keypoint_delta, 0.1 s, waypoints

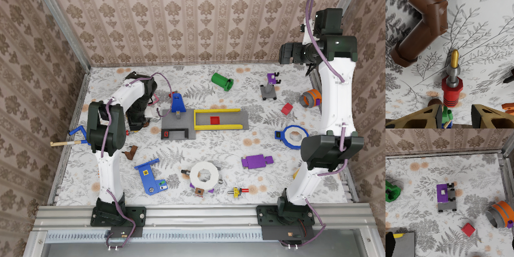R 340 606 609, 5 75 66, 100 -1 -6, 93. L -285 888 516, -41 90 -17, 36 -1 -93, 24. Camera 948, -3 87 49, 100 3 0

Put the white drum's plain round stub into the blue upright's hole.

R501500500497499500497501502 L505496501502501507505501499
